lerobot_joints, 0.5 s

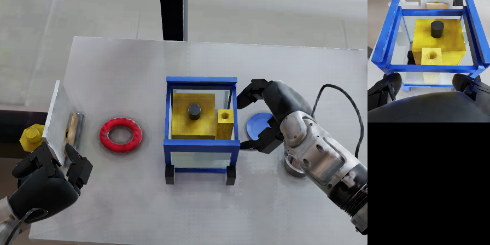R joints -49 -46 51 5 31 41 -10, 369 -83 117, -2 74 -67, 100 1 -2, 68, tips -20 43 130, -22 122 124, -50 42 52. L joints -15 68 -56 8 95 39 52, 316 221 116, 98 15 -15, 15 -99 -2, 37, tips -4 52 122, -1 100 125, 41 35 57. Camera 6 4 773, 49 1 -87, 1 -100 -1
{"right_j1.pos": -48.8, "right_j2.pos": -46.2, "right_j3.pos": 50.6, "right_j4.pos": 4.7, "right_j5.pos": 31.5, "right_j6.pos": 40.7, "right_j7.pos": -10.4, "right_grip.pos": 66, "right_thumb_x.pos": -20.3, "right_thumb_y.pos": 43.2, "right_thumb_z.pos": 130.2, "right_index_x.pos": -21.7, "right_index_y.pos": 122.3, "right_index_z.pos": 124.0, "right_middle_x.pos": -49.7, "right_middle_y.pos": 42.0, "right_middle_z.pos": 51.5, "left_j1.pos": -14.8, "left_j2.pos": 68.5, "left_j3.pos": -55.9, "left_j4.pos": 8.5, "left_j5.pos": 94.5, "left_j6.pos": 39.5, "left_j7.pos": 51.6, "left_grip.pos": 36, "left_thumb_x.pos": -4.2, "left_thumb_y.pos": 51.9, "left_thumb_z.pos": 122.1, "left_index_x.pos": -0.7, "left_index_y.pos": 100.0, "left_index_z.pos": 124.8, "left_middle_x.pos": 41.3, "left_middle_y.pos": 34.9, "left_middle_z.pos": 57.2}

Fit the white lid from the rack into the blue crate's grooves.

{"right_j1.pos": -48.9, "right_j2.pos": -46.1, "right_j3.pos": 50.5, "right_j4.pos": 4.9, "right_j5.pos": 31.2, "right_j6.pos": 40.7, "right_j7.pos": -10.4, "right_grip.pos": 72, "right_thumb_x.pos": -20.2, "right_thumb_y.pos": 43.7, "right_thumb_z.pos": 130.2, "right_index_x.pos": -21.6, "right_index_y.pos": 121.5, "right_index_z.pos": 124.0, "right_middle_x.pos": -49.7, "right_middle_y.pos": 42.0, "right_middle_z.pos": 51.5, "left_j1.pos": -14.0, "left_j2.pos": 66.9, "left_j3.pos": -55.7, "left_j4.pos": 13.2, "left_j5.pos": 94.7, "left_j6.pos": 42.3, "left_j7.pos": 56.2, "left_grip.pos": 42, "left_thumb_x.pos": -4.4, "left_thumb_y.pos": 52.6, "left_thumb_z.pos": 122.0, "left_index_x.pos": -0.8, "left_index_y.pos": 99.6, "left_index_z.pos": 124.7, "left_middle_x.pos": 41.3, "left_middle_y.pos": 34.9, "left_middle_z.pos": 57.2}
